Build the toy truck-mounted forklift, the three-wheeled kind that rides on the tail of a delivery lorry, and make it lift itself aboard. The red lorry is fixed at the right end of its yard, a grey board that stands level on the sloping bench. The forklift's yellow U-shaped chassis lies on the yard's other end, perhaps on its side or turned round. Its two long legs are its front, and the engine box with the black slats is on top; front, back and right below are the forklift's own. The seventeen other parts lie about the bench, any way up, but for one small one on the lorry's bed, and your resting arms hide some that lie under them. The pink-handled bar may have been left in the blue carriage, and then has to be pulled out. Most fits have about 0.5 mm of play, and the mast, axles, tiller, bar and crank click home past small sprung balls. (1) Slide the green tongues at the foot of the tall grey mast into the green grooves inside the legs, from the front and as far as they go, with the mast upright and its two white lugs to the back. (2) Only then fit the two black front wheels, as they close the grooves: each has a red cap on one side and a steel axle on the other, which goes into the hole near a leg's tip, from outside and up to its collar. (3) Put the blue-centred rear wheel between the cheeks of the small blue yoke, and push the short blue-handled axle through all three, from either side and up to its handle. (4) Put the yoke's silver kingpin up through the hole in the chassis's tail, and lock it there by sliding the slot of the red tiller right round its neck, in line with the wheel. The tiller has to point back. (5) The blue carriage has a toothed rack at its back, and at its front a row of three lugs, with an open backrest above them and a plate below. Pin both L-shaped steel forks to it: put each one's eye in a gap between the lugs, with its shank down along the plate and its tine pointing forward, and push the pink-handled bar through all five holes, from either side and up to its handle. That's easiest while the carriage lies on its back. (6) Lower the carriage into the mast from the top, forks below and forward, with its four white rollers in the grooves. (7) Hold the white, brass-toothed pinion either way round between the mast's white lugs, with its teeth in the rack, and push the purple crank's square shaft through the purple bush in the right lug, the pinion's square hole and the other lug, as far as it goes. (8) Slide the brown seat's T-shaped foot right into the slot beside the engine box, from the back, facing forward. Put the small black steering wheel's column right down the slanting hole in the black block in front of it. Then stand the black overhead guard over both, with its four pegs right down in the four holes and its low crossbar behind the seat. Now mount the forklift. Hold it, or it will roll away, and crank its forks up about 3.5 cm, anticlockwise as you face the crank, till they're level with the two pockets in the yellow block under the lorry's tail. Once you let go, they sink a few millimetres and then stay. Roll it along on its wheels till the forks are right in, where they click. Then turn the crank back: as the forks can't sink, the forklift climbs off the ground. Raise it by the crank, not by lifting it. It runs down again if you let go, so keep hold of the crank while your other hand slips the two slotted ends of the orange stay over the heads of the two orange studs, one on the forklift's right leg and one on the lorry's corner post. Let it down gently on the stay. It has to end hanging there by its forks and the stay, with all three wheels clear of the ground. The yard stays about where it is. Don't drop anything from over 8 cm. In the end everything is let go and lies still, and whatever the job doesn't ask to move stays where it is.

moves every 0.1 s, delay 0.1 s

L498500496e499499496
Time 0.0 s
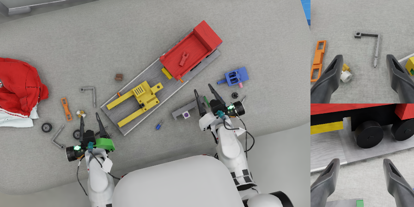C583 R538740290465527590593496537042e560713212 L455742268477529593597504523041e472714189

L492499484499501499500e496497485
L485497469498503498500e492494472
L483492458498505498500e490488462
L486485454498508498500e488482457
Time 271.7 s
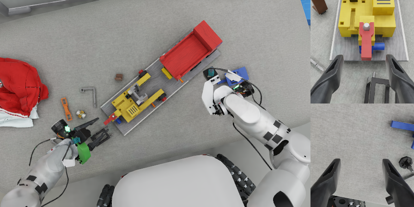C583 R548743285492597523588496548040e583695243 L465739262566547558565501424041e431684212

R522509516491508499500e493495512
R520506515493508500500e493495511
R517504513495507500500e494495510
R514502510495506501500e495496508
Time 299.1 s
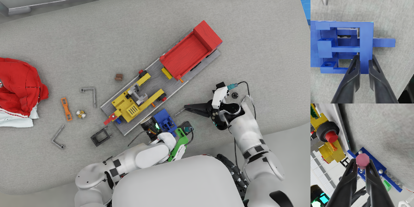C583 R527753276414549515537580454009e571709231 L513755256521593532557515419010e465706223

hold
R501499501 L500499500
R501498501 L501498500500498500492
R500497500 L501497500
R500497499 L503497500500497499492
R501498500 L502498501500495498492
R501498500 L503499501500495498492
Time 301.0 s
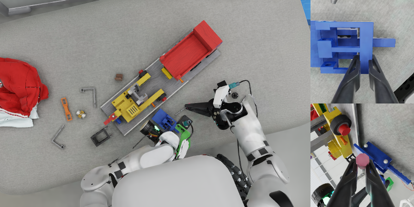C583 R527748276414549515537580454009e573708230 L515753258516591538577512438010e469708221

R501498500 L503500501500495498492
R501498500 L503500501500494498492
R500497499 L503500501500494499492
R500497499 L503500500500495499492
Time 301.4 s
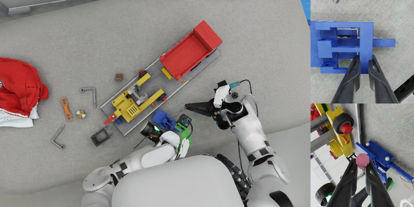C583 R527747276414549515537580454009e573708229 L515754259514591539582511444010e470708220

L503500500500496498492
R501498500 L502501500500497499492e506504492
R501497500 L502502500e506504492
L503502498
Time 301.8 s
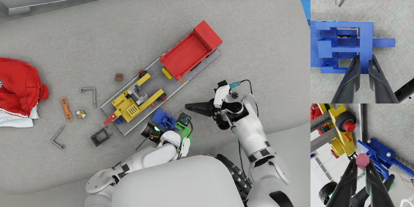C583 R527746276414549515537580454009e574708229 L515754259513591540585511449010e472709219

L502501500
R500500500
hold
hold
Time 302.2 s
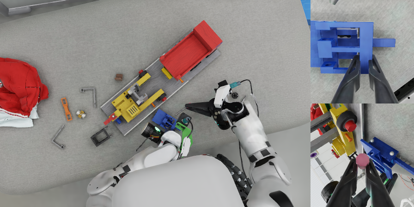C583 R527746276414549515537580454009e574708229 L516754259513591540585510449010e472709218

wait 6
L501500499500500499514
L501500499500500499508
L500497498
L499494497
L498488494
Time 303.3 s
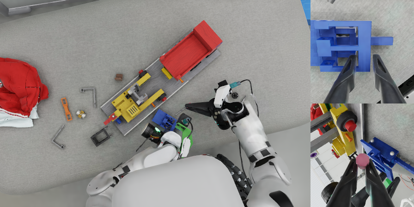C583 R527746276414549515537580454009e574708229 L516753258514591540585509449017e472709218

L497483492
L498489496e497502495
L499497500e502502495
hold
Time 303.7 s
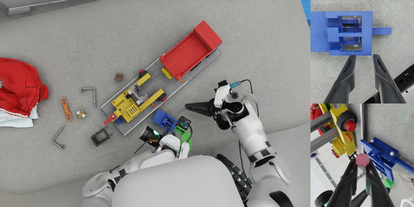C583 R527746276414549515537580454009e574708229 L515749256513591540585510449017e470710217

hold
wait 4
L497499503502501501500e498500501
L489499509509503505500e492498501
L477498518518507510500e482497502
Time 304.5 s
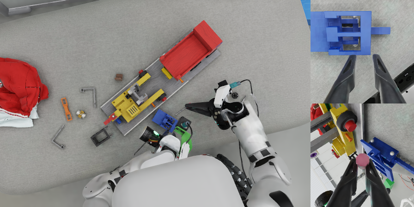C583 R527746276414549515537580454009e574708229 L514749257513590543584513448017e469710216

L468494523525513513500e473494503
L464489524529518516500e466490502
L463486520530522518500e463487501
L464484513529525519500e461483499
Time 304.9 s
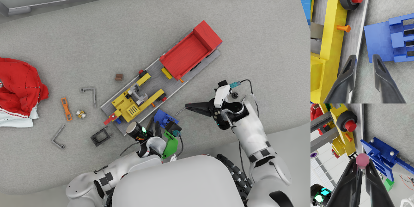C583 R527746276414549515537580454009e574708229 L500744267511565575562555443017e456706216

L466483505527528520500e461479497
L470485496522530521500e462476495
L473489487517530520500e466474492
L475492481512528518500e470474490
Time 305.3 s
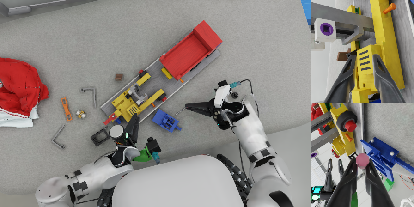C583 R527746276414549515537580454009e574708229 L488738265533543584516585450017e441697214

L477496479507524516500e475475489
L481498480504520513500e481479490
L485499483502514510500e487484492
L490499489501508506500e492490495
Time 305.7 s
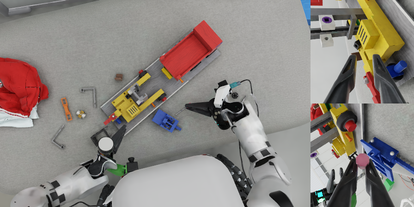C583 R527746276414549515537580454009e574708229 L481737258548544576487589456017e433689211

L496499496500503502500e497496498
hold
hold
hold
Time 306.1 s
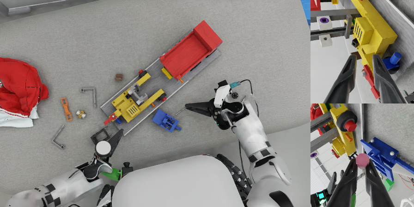C583 R527746276414549515537580454009e574708229 L480737256550546574482588457017e431687210

hold
L500499502501502501500e500499502
L504499503502509505500e500497505
L508499505502516510500e501495510
L508498507502522514500e501492515
L505499508502526518500e502488518
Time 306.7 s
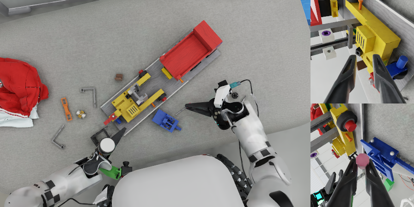C583 R527746276414549515537580454009e574708229 L482737257557550565466586463017e431685213

L499500510501527523500e502485521
L490499512500526528500e503481521
L480497516499523531500e504478520
L472494519498518533500e505476519
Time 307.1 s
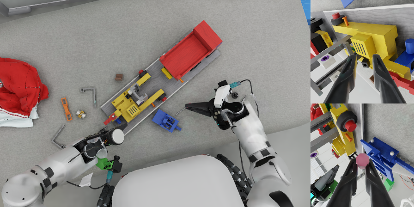C583 R527746276414549515537580454009e574708229 L478737261552576538421561487017e433677222

L466488520497513533500e505475517
L463483521497507532500e505475514
L464479520499502528500e505477511
L470478517500500523500e504480508
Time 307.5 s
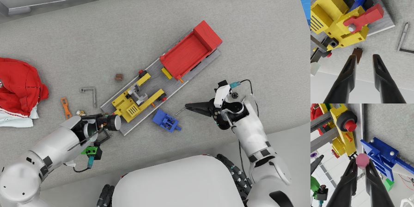C583 R527746276414549515537580454009e574708229 L465732268520593529403522495017e434669227

L477481513500499517500e504485505
L487488508500499510500e502491503
L495495503500499504500e501497501
hold
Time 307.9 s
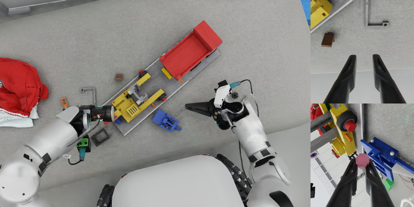C583 R527746276414549515537580454009e574708229 L456726272499596529400501494017e436663229

hold
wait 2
L500503502e501502501
L499511505e504507505
L498522507e508514508
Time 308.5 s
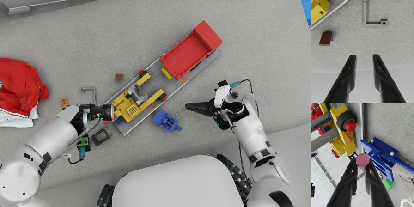C583 R527746276414549515537580454009e574708229 L456726273499596529400501494017e436664230

L498531508e512521510
L499537508e515526511
L501539506e517528509
L502538503e517528507
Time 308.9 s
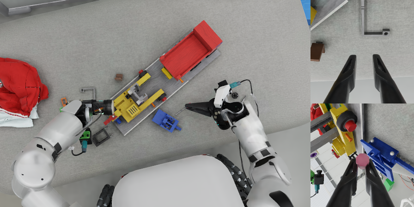C583 R527746276414549515537580454009e574708229 L455739277499596529400501493017e441672234

L503534500e516526504
L504527499e513520502
L503516499e509513501
L502507499e503505500
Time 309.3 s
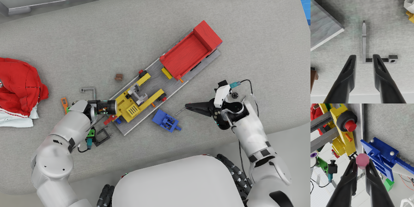C583 R527746276414549515537580454009e574708229 L456751278499596529400501494017e447681235

L501502499
hold
hold
hold
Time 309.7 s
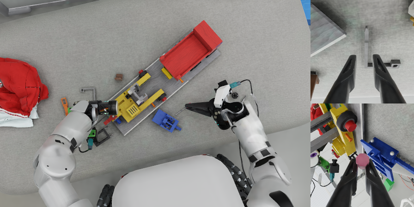C583 R527746276414549515537580454009e574708229 L456752278499596529400501494017e448682235

hold
L499502500
L499503501501500500500
L500503501502500500500
L501503501
L501503501
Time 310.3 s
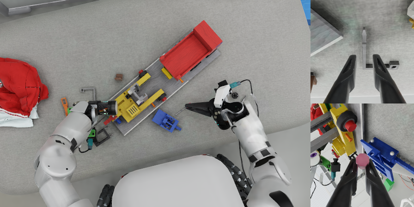C583 R527746276414549515537580454009e574708229 L456753278498595531400501493017e448683235

L501503501
L501503501
L501503501
L501503501
